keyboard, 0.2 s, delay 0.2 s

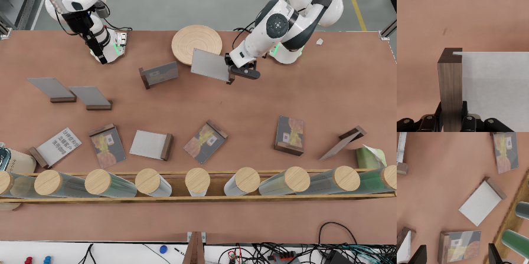R -360 655 540, 20 92 -33, 48 -39 -79, 75. L 155 806 617, -22 93 29, -96 -26 11, 24. Camera 1046, 0 94 35, 100 0 0

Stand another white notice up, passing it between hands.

R> d18 r4 k2 q2 L> a12 r5 s16 e2 j2 x24
